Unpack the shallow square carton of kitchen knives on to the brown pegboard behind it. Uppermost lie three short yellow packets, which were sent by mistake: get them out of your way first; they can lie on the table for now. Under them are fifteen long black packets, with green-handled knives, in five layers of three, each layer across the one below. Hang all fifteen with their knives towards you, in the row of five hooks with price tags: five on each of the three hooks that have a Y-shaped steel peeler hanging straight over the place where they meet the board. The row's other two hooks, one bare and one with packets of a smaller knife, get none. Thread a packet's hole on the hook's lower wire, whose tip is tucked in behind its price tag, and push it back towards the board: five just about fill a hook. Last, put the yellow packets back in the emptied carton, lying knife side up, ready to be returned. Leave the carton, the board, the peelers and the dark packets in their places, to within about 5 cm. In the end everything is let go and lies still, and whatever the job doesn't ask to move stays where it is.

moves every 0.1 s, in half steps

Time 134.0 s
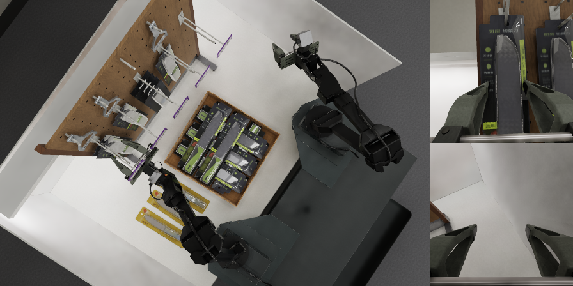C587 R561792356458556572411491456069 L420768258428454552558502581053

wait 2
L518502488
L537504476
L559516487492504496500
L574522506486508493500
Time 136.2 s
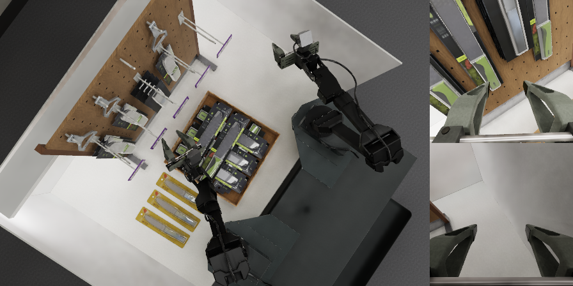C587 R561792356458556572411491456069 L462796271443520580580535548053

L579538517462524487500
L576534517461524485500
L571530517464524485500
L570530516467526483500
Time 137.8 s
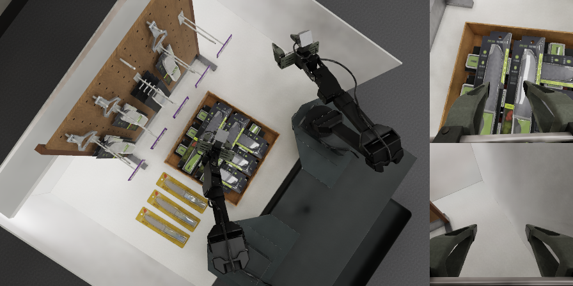C587 R561792356458556572411491456069 L504829271515583553593507464053

L548540490487524484500
L539534493491518487500
L531530496493514490500
L525526498496510493500
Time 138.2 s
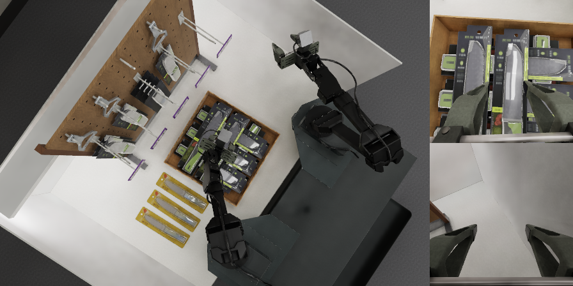C587 R561792356458556572411491456069 L510836269525585546589498455053

L521522498497508495500
L519516500499508496500
L519514500499508496500
L519512500498508494500
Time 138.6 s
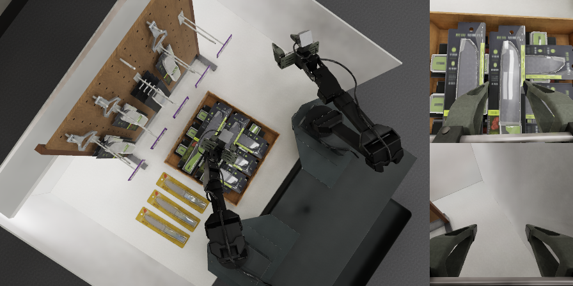C587 R561792356458556572411491456069 L512839269529585544587495452053

L519512500497506495500
L519512500498506497500
L514508500499506498500
L513504501
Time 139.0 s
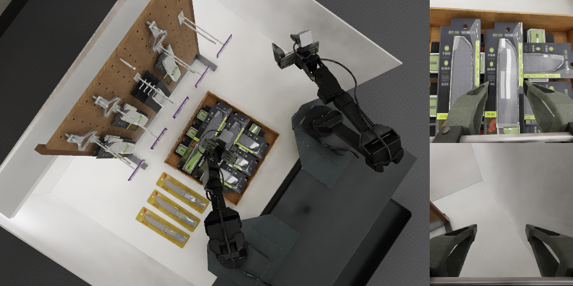C587 R561792356458556572411491456069 L513841268531585542587493451053

L512500504
L509498503
L509498503
L508498502
L506498501
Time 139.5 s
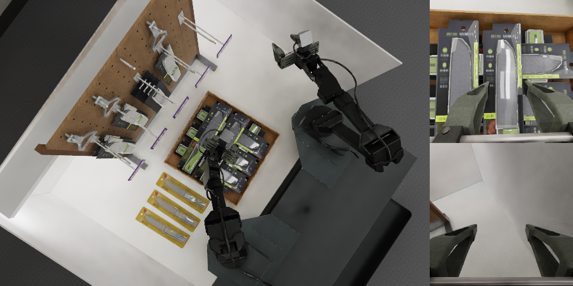C587 R561792356458556572411491456069 L513841268532585542586493449053

L504498502
hold
hold
hold
L502516499
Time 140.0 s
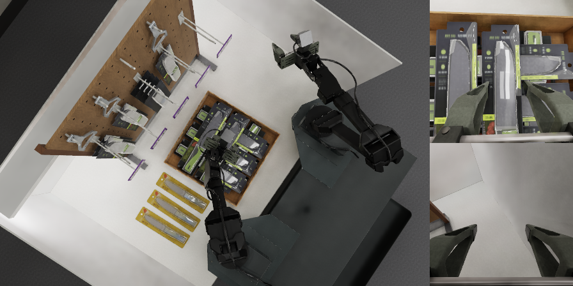C587 R561792356458556572411491456069 L514841268532585542585493449053

L506530501
L506536501502500499500
L504534502
L504530499
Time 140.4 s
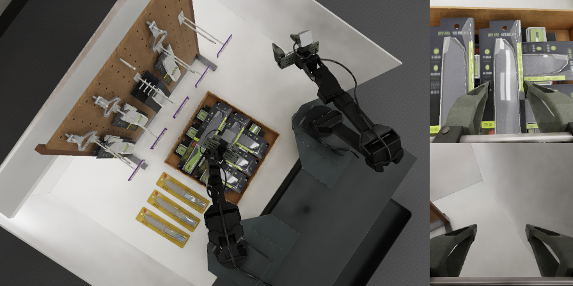C587 R561792356458556572411491456069 L515847269533584543585494448053

L502528496
L502516496
L502512496
L503512493
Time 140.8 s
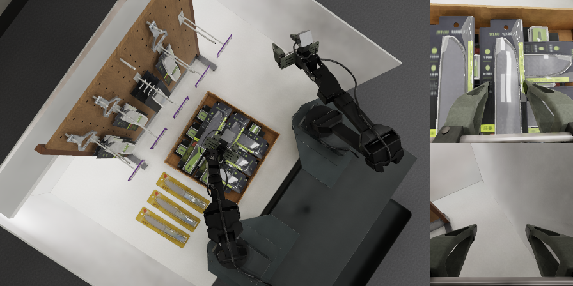C587 R561792356458556572411491456069 L515848270533584544585494448053

L502510492
L502510492
L502512492
L500510493
L502512492
L502512492496500501460
L502510492496500501460
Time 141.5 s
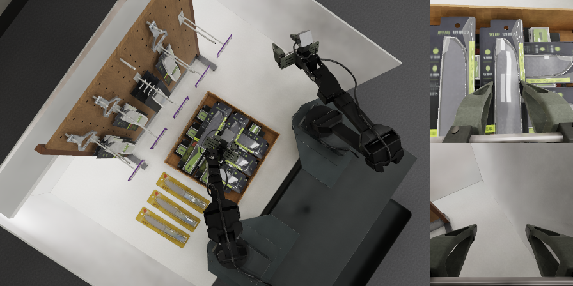C587 R561792356458556572411491456069 L515848270532584544585494448039

L502510489496500501460
L503510491497500499463
L501510490497500499463
L500508493497500499463
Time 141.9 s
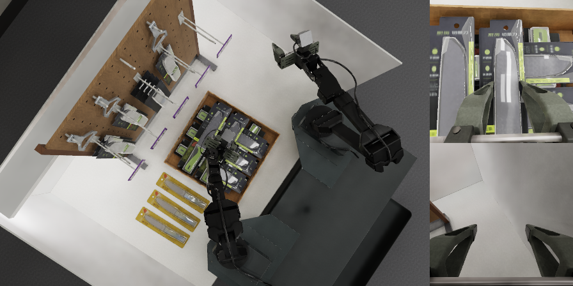C587 R561792356458556572411491456069 L515848270532584544585494448038

L502490492
L502470492
L502438492
L501410497
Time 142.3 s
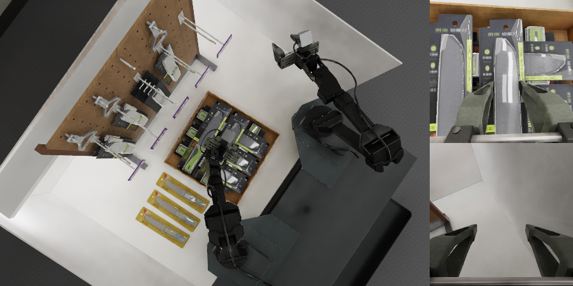C587 R561792356458556572411491456069 L515844268533585541586491449038

L499426503
L498454504
L497474507
L497478507
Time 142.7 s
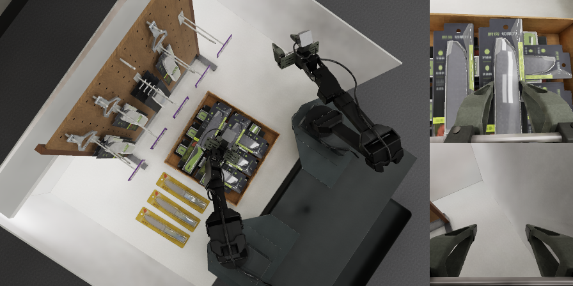C587 R561792356458556572411491456069 L515839268533585540585491448038

L498478508
L498478508
L497482507
L498490504
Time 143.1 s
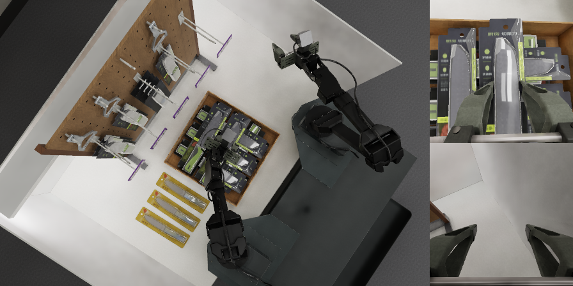C587 R561792356458556572411491456069 L515837269533585542585493448038

L501494502
hold
hold
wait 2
L490482507502492503490
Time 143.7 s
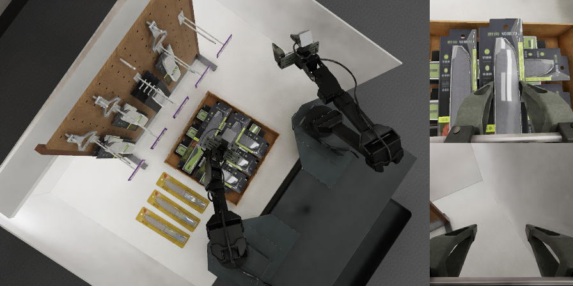C587 R561792356458556572411491456069 L515836269532585543586493449038

L482464512507484507490
L473448520516476513490
L468444521520470516490
L468448514521466517490
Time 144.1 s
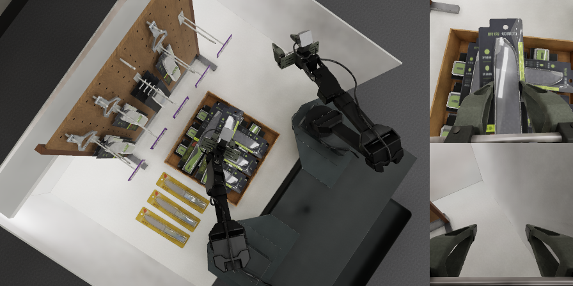C587 R561792356458556572411491456069 L510827273518581555593503464038

L466448510521466517490
L466450506524466518490
L466450503525468517490
L466452499527466516490
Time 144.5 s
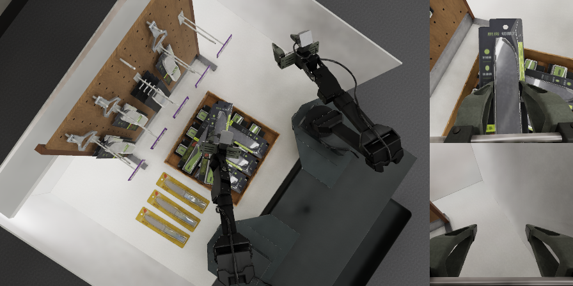C587 R561792356458556572411491456069 L504816275497572569598517486038

L466452496526466514490
L466456492529468515490
L466458489530470516490
L466458489531474518490
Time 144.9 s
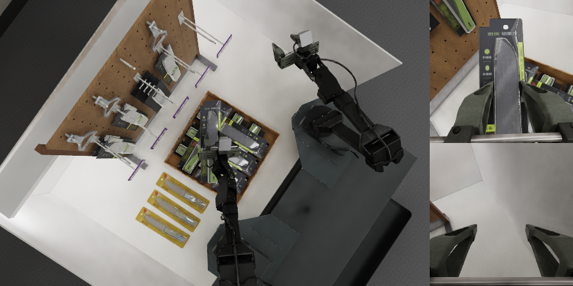C587 R561792356458556572411491456069 L498807274477558578597524511038

L467462486531474518490
L467464486533474517490
L466466484533474517490
L463468484534474516490
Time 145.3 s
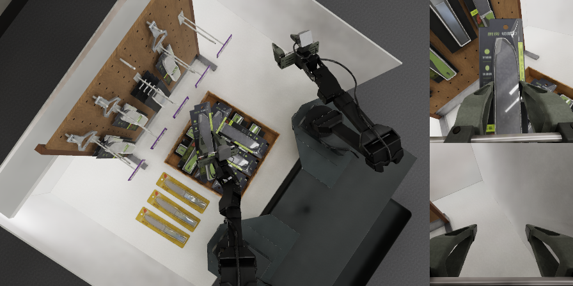C587 R561792356458556572411491456069 L491799272459537583591526533038

L461472485533474514490
L461478485533476514490
L462484482530476513490
L460484479530476513490
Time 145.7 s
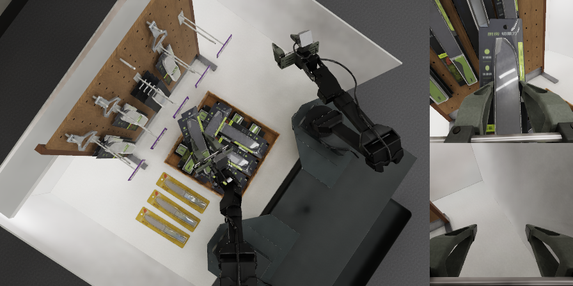C587 R561792356458556572411491456069 L484792270443515581582521554038

L460484479532476515490
L457484475532476515490
L455484472532476515490
L452482467532476515490
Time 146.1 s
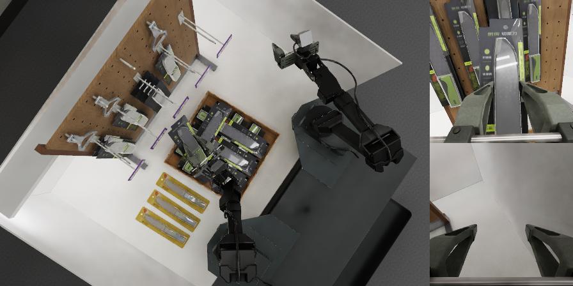C587 R561792356458556572411491456069 L477786266432492573572511569038

L448480465532474515490
L448474465529474515490
L447470468527476516490
L455462487520484516490
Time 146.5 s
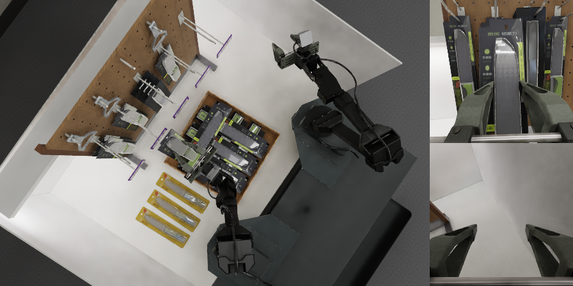C587 R561792356458556572411491456069 L468779260424474559561502580038

L460456500514490514490
L465452516511494517490
L467450519510496519490
L475452517508498519490
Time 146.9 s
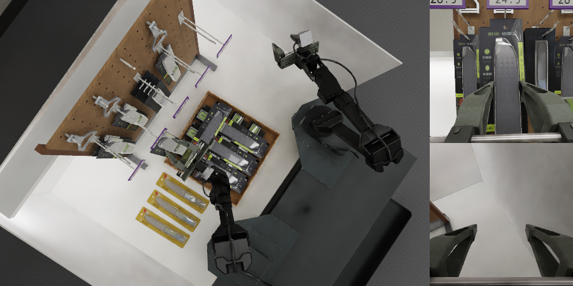C587 R561792356458556572411491456069 L462769262424462553558499582038

L483462514503500515490
L487476513498500508490
L488486510
L489492509
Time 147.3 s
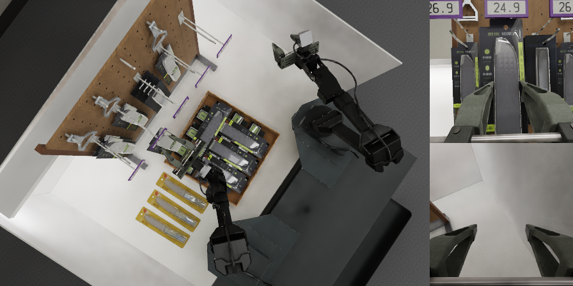C587 R561792356458556572411491456069 L460766264426459553558500581038

L487494509
L490498507
L493500504
L495502503
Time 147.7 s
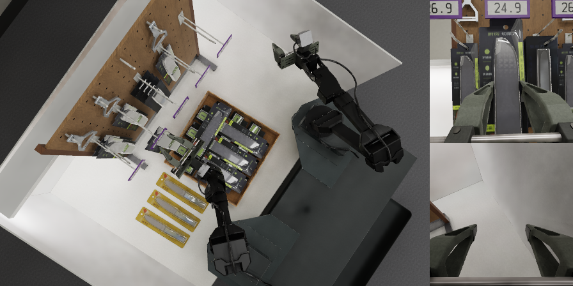C587 R561792356458556572411491456069 L459765264426459553558500581038

L498502504
L497504502
L498502504
L496502501
L498504501
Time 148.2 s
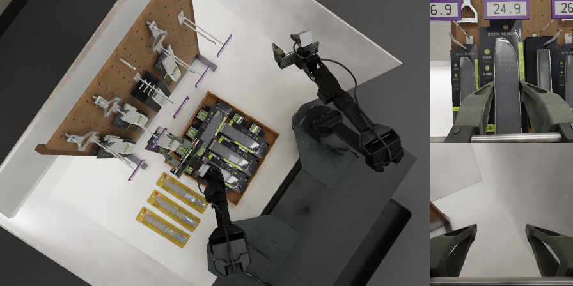C587 R561792356458556572411491456069 L459764264426458553558501582038

L498504501
L499506503
L498504501
hold
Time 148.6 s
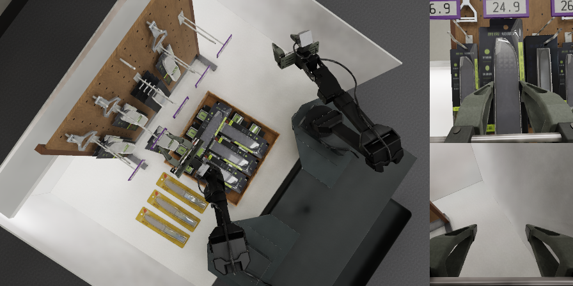C587 R561792356458556572411491456069 L459765265426458553558501582038

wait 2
L497500502
L495500503
L493500507
L491500508
L489504509
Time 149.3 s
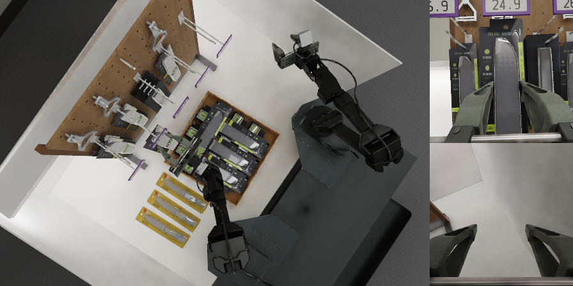C587 R561792356458556572411491456069 L457765265426458553558502582038

L487506509
L483508511
L483510514
L478510517
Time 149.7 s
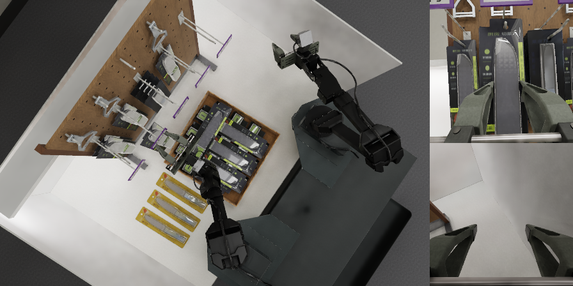C587 R561792356458556572411491456069 L454766267426458553557502582038

L476508518504502499490
L459506529506502501490
L448502537505500504490
L455500530
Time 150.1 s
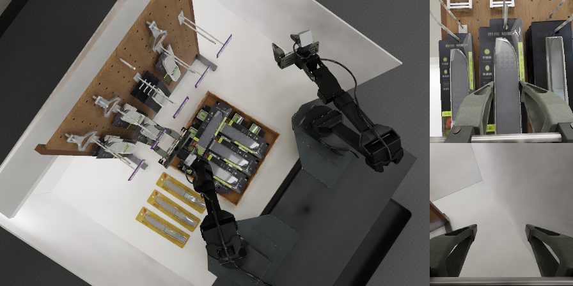C587 R561792356458556572411491456069 L447768272426456552557502582038

L460498526504502502490
L467496527
L471496524504502502490
L474498519
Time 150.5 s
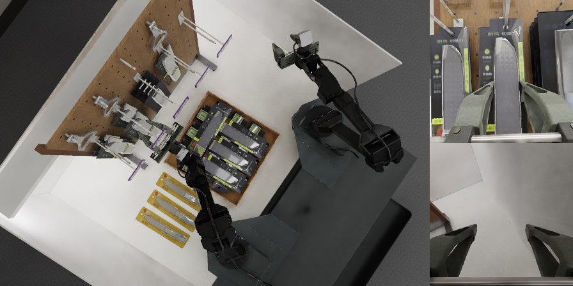C587 R561792356458556572411491456069 L441768277427454551557502582038

L479498516
L486498514
L488498510503502501490
L488496510
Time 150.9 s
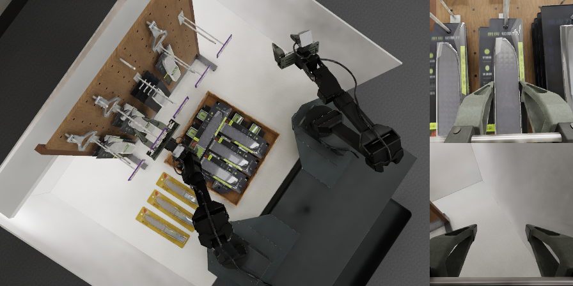C587 R561792356458556572411491456069 L438768279428453551557502582038

L488496510
L489498509
L493498507
L494496506
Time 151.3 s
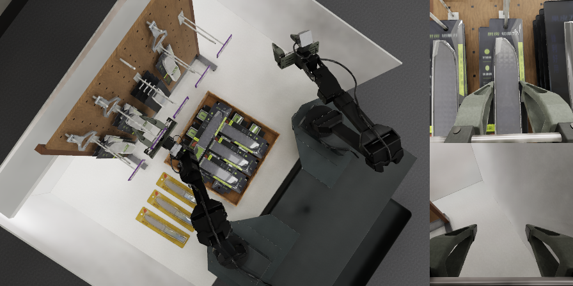C587 R561792356458556572411491456069 L436768280428453551557502582038

L498498504
hold
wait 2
L501496502
hold
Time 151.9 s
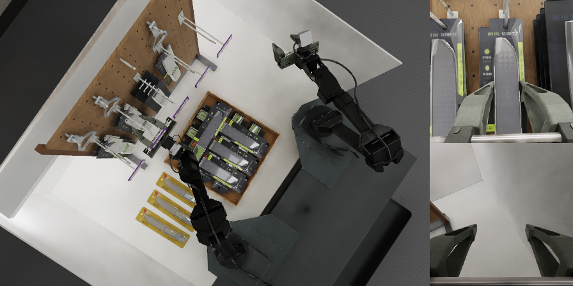C587 R561792356458556572411491456069 L436768280428453551557502582038

hold
hold
L502498499503500501517
L502498499503500501517
L503498501501500502515
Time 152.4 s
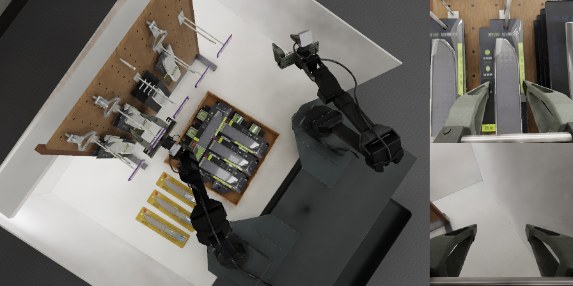C587 R561792356458556572411491456069 L436768280428453551558501582052

hold
hold
hold
hold
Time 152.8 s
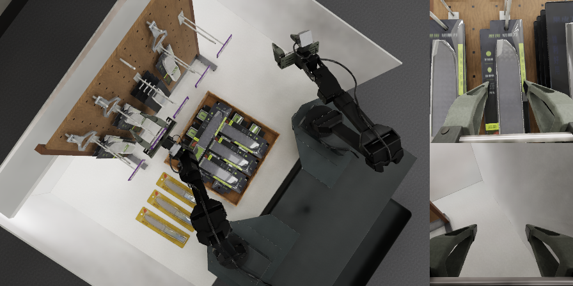C587 R561792356458556572411491456069 L436768280428452551558501582054

L519504490
L538506477
L554524484489504495500
L564530496480510492500
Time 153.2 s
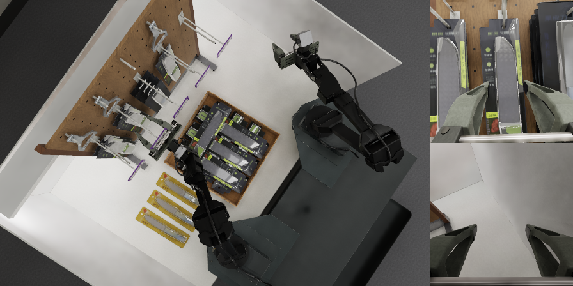C587 R561792356458556572411491456069 L441771278428456554558503581054

L563538511471514488500
L555544521462514487500
L550546525460516486500
L550546525460516486500
